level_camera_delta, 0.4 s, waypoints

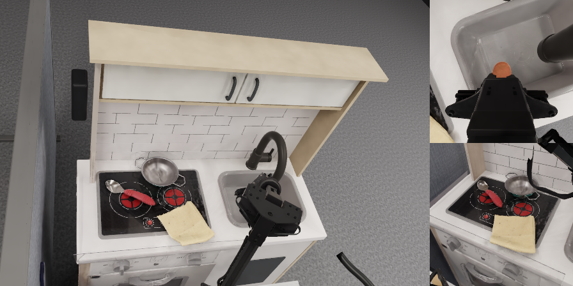R 327 849 584, 5 94 35, 99 -1 -11, 17. Camera 885, 20 73 66, 97 -26 0

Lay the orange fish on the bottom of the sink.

R515560515502508501483
